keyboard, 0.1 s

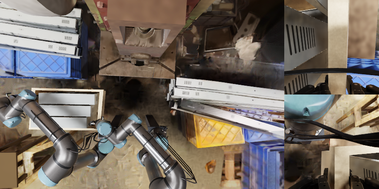R -254 1207 -257, -30 95 -8, -95 -29 8, 36. L -695 1209 -68, 26 96 13, -96 25 9, 34. Camera 1539, 5 100 -5, 100 -5 0

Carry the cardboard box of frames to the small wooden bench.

R> a5 f3 s2 x36 L> a4 f3 s1 x34
